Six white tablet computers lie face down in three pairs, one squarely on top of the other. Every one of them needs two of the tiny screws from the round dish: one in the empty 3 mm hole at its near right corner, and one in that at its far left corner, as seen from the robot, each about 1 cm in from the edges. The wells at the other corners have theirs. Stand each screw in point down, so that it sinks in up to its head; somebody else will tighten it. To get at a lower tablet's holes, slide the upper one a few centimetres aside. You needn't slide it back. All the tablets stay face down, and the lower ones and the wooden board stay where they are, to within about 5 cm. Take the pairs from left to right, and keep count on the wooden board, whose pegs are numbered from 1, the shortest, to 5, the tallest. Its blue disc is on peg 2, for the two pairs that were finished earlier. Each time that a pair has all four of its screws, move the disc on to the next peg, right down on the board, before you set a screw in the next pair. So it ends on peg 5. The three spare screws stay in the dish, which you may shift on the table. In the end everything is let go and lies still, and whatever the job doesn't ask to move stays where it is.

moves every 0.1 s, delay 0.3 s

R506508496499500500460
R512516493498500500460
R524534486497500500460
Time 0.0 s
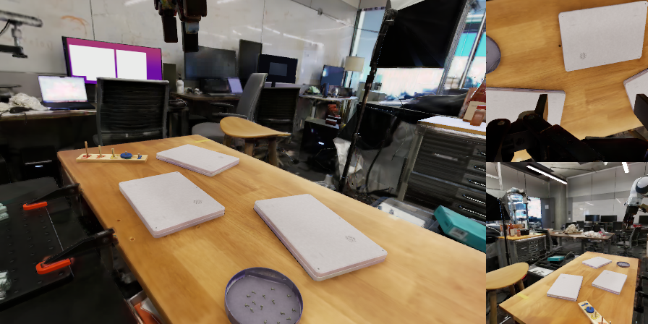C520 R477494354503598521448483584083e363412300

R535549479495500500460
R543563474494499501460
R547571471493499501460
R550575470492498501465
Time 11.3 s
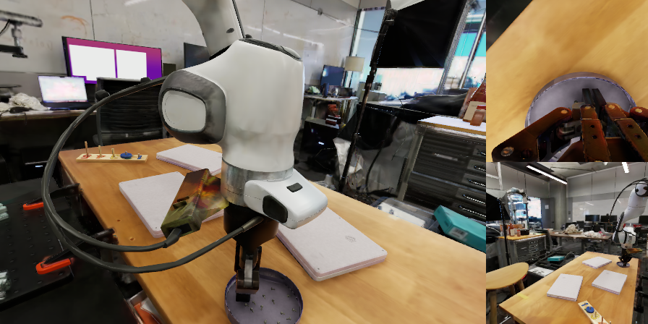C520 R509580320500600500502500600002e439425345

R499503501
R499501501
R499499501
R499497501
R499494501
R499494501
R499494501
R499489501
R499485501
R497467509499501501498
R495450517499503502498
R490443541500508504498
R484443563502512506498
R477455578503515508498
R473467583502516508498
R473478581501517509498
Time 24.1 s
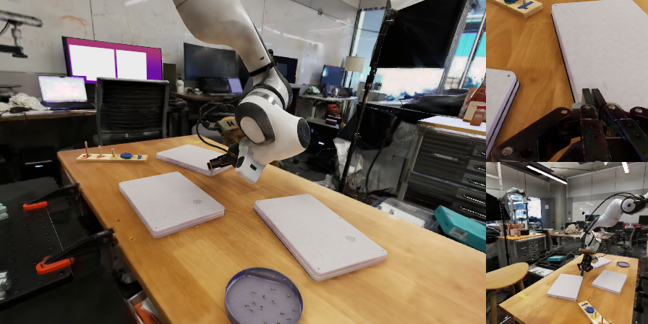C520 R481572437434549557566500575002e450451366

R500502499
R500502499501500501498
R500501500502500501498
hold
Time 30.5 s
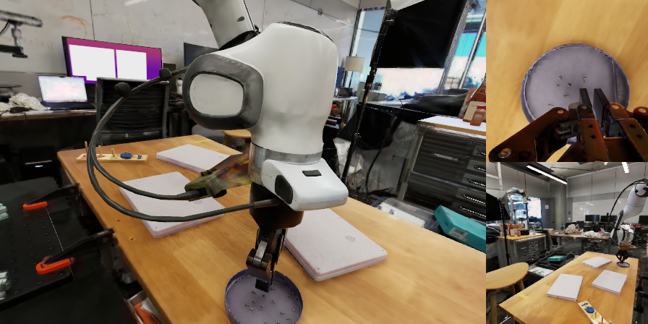C520 R516575322499600499540501592007e440425345

R499497501
R500498501
hold
hold
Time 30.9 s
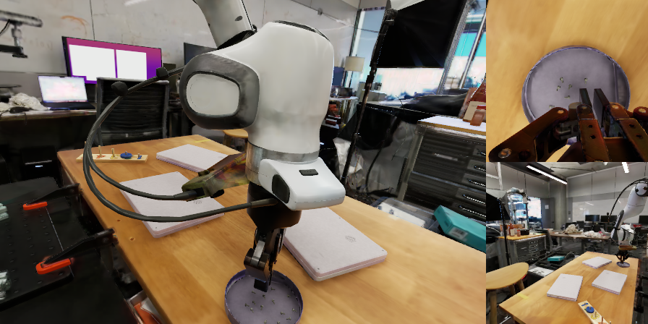C520 R516575322499600500540501592007e440425344

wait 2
R494501501
R489501503500501500500
R486502504
R484501505
R489502504
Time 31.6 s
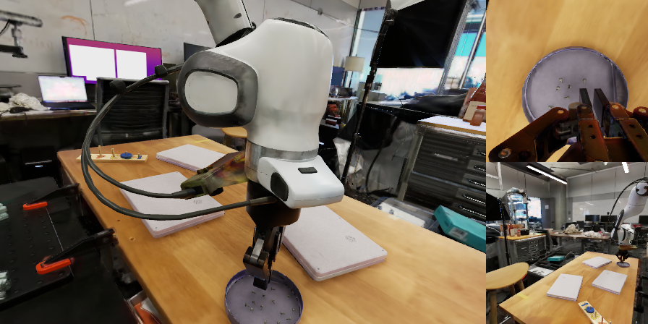C520 R514574322499600500540500592007e439424344

R493503503
R498504502
R500506501
R501506500
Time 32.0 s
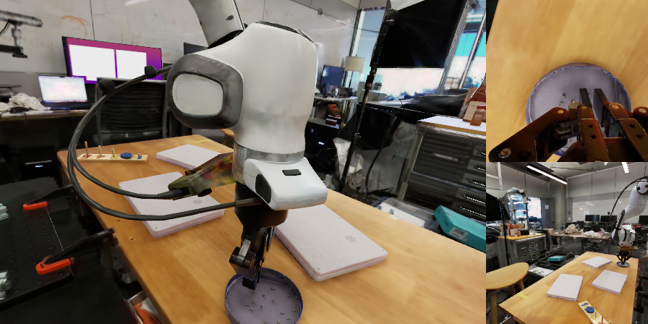C520 R511576323499600500540500591007e438424344

R501508499
R502508497
R502509497
R502509497
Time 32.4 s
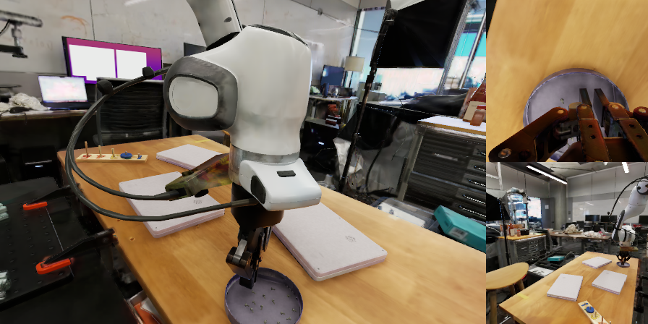C520 R510576324500600501540499591007e438424344

R502510497
R503509497
R503509497
R503508496
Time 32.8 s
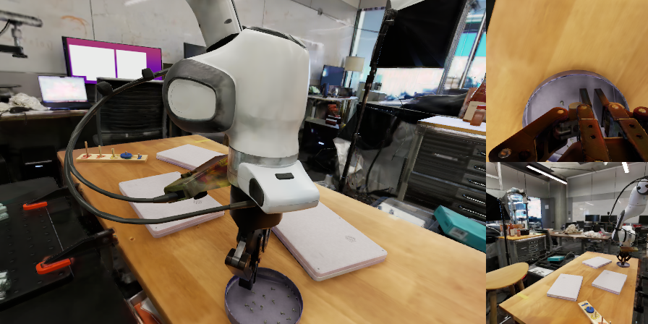C520 R510577324500600501540499591007e439424344

R504508497
R504508497
R504508497
R504508497
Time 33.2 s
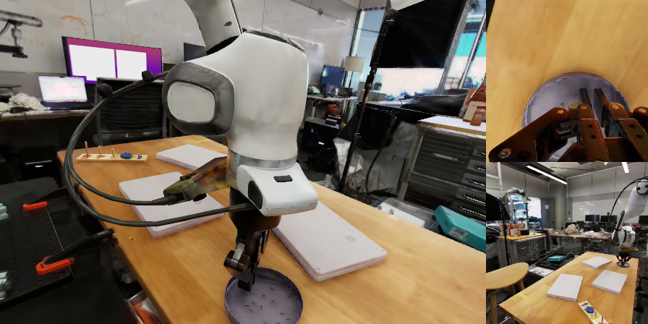C520 R509578324500600501540499591007e439424344

R504507497
R504507497
R504507497
R504506497
R505505498
R505503499
R504501500
R502500500
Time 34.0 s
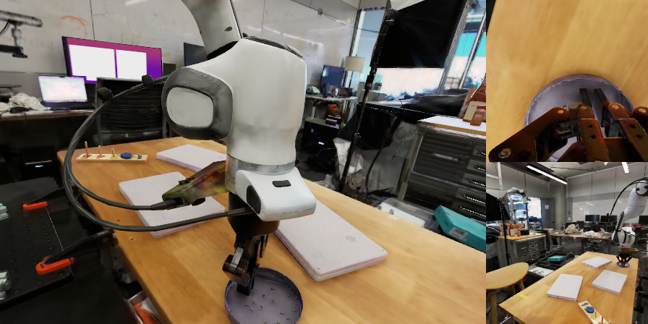C520 R509579323500600500541500591007e440425344

hold
hold
hold
R500500500500500500492
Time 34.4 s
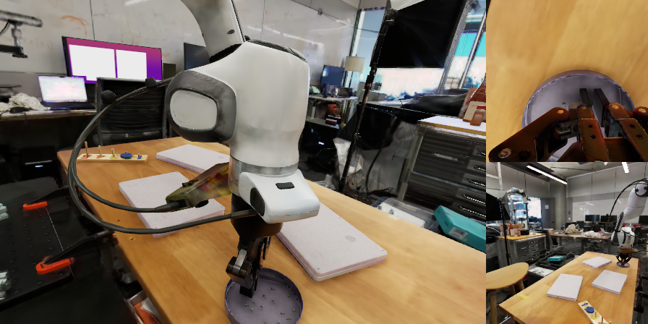C520 R511580323500600500540500591007e441426344

R500500500500500500492
R500500500500500500494
hold
hold
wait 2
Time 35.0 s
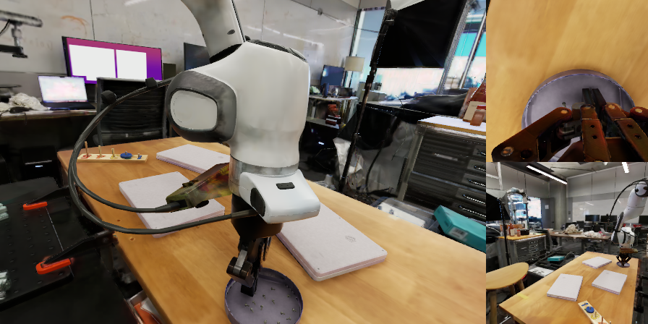C520 R511580323500600500540500591002e441426344

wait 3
R500498500
R500496500
R499493500
R499491500
R499491500
R498491501
R498487501
R497482502
R493466513501501502498
R489452524501502503497
R481448548502504504498
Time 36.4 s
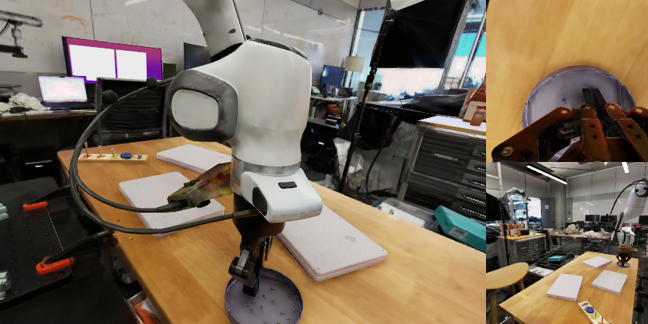C520 R512579323501600500541500591002e440425345

R472450567503507504497
R463461581503508505497
R458471584503509506498
R457479583502510506497
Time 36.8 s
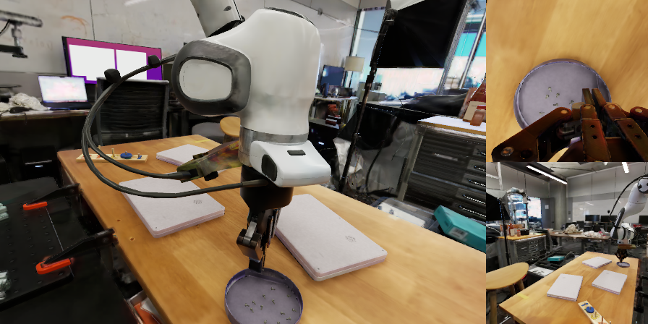C520 R513568332499600500542500591002e433420346

R458484579502510506498
R460487577502510506497
R461489577502510507498
R463491578502510507497
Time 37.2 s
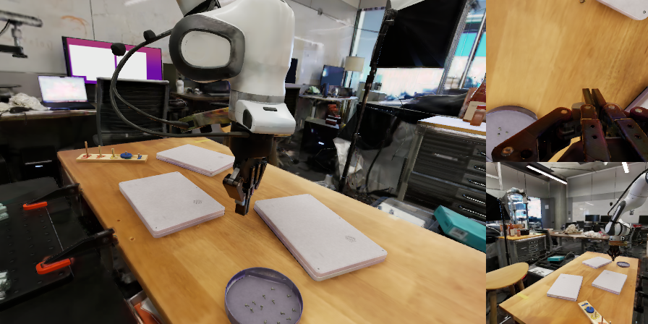C520 R505562356496600504548498588002e424416349

R466492580502511506497
R469494581502511506497
R470496582502511506497
R472499581502511506497
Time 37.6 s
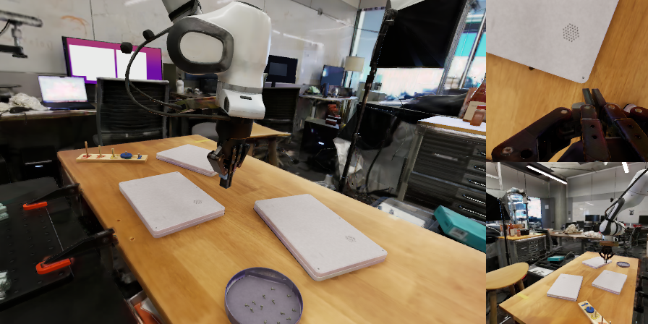C520 R495560384491599507555499584002e419415353

R473503581501511506497
R474505581501511506497
R475507581501511506497
R476507582501511506497
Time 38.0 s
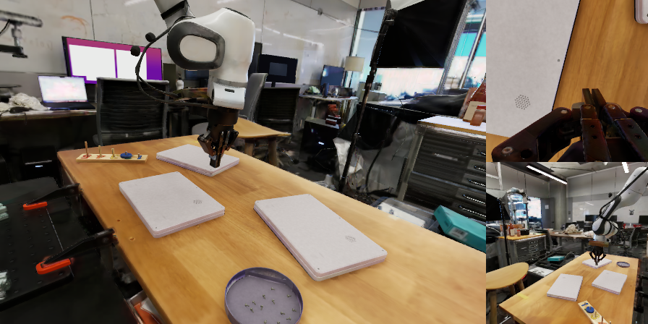C520 R486559410488598513562497579002e416417359

R476508582501511506497
R476508583501511506498
R476509583501510506498
R477509584501510506498
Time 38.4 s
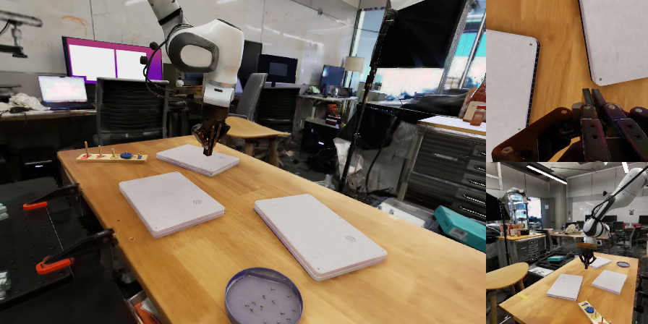C520 R478560435485597518568497573002e416422368

R477510584501510505497
R478511584501511505497
R478511585501511505497
R479511578501510505498
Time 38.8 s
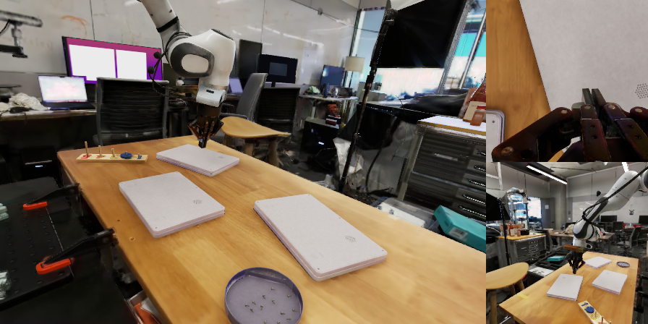C520 R471562460483596522574497568002e415429378

R482511572501509505498
R486509559500508504498
R489507548500507503497
R494504531499505503497
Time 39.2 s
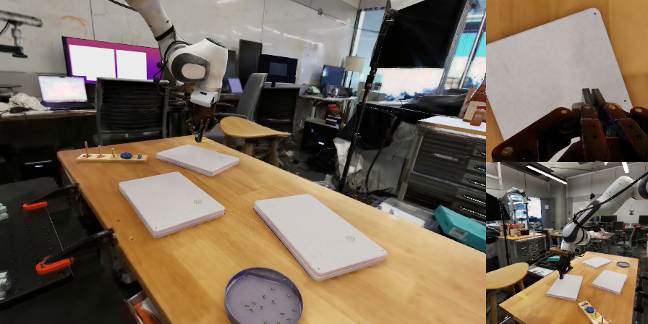C520 R463565483481594527579498562002e415439387

R496502518498504502498
R498500508498503502498
R498498503498503502498
R497497501498503502497
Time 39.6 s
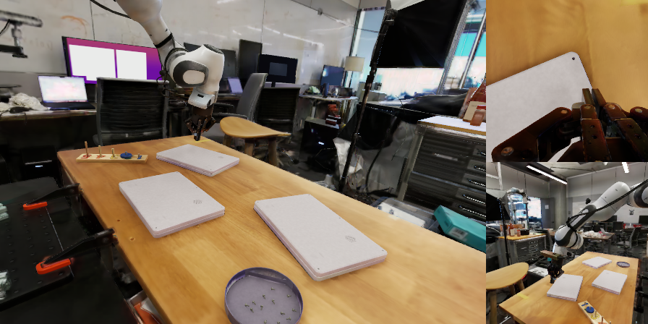C520 R461567495481594529581498559002e414446392

R497497500498503502497
R498497500498502501498
R499498499
hold
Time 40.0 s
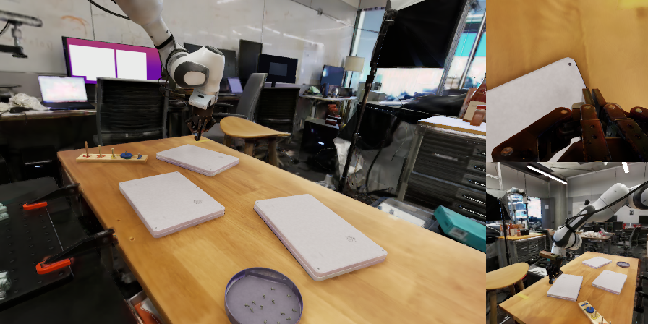C520 R461567496481594529582499558002e415447392

hold
hold
hold
R500501498
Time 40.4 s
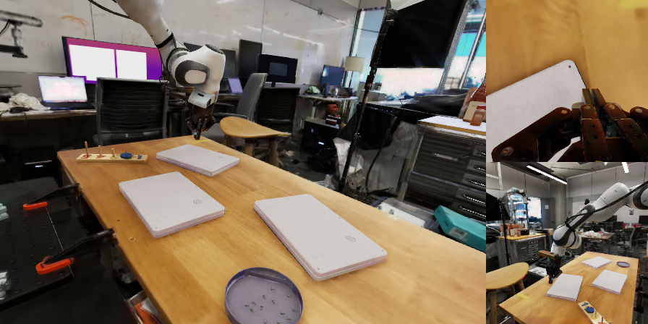C520 R461567496480594529583500556002e414447392

R501501498
R501501498
R501501498
hold
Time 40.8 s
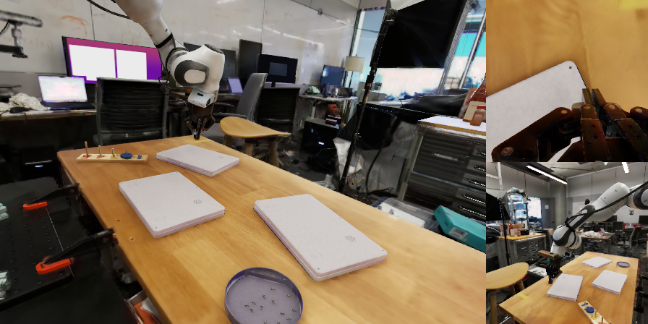C520 R461567496480594529582500557002e414447392

hold
hold
R499501500505500504497
R498502501510500507497
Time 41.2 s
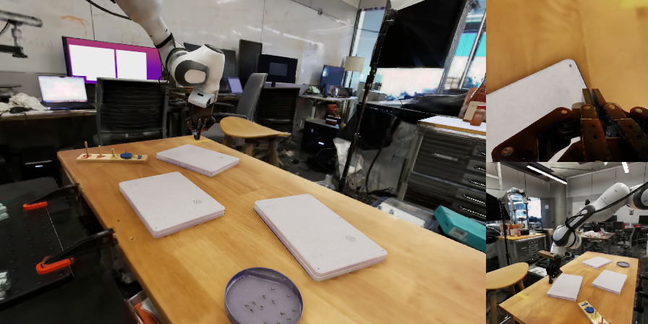C520 R461567496481594528582500557002e415447392

R497502503518500513497
R498502505526500517497
R500501505530500518497
R502501505532500518498
R502500505529500516497
R499499506525500514497
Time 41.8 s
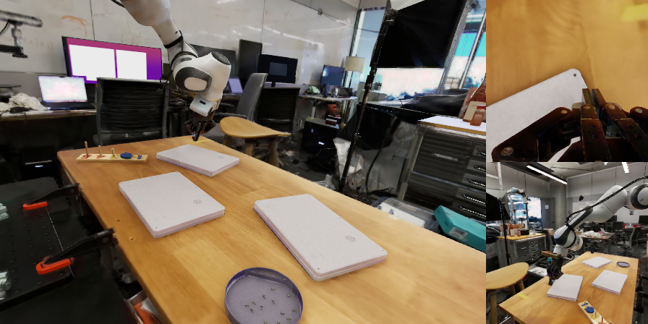C520 R459569497466583544582503557002e423449389

R498497506518500509497
R498494508512500504497
R498493509507501501498
R498492510505501500497
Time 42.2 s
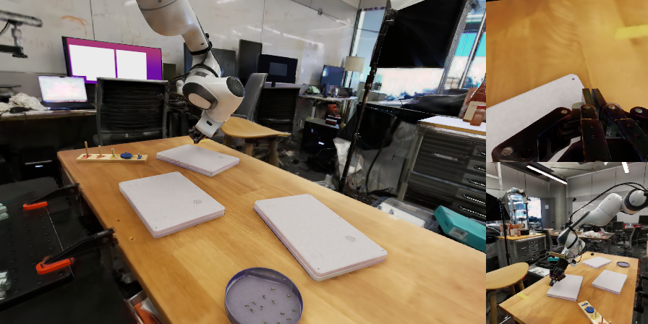C520 R460570496455565562582503557002e433452384

R499492509505501500497
R501493507505501499497
R503495505504501499498
R503497502
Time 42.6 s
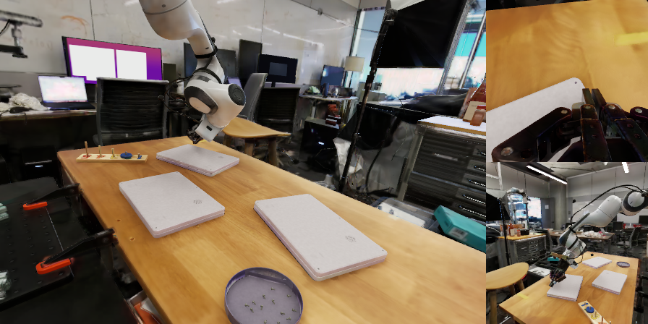C520 R459570496454562563582503557002e436453383

R503499500
R503500500
hold
hold
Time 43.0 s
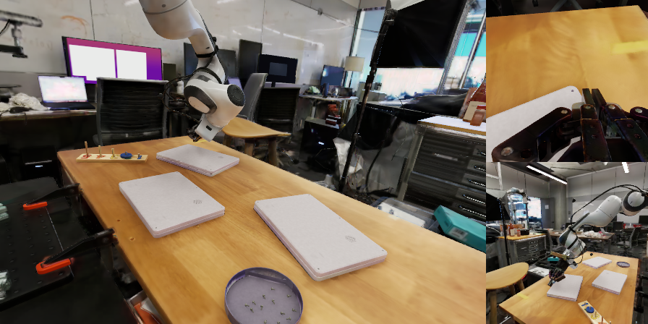C520 R459569498454560566582500557002e436453383

hold
hold
hold
hold
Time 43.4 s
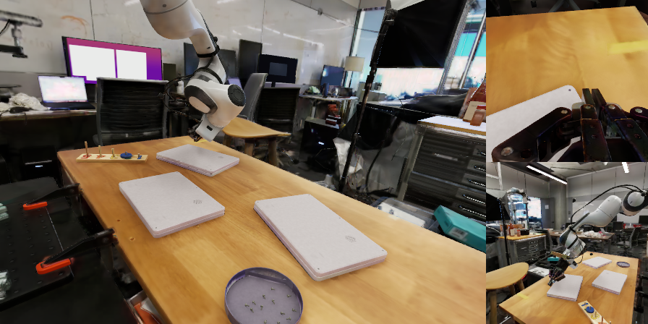C520 R459568498455560566582500557002e436453383

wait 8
R490501504
R482503508
R477504510501500501497
R475505511
R481505508
R488505504502500501498
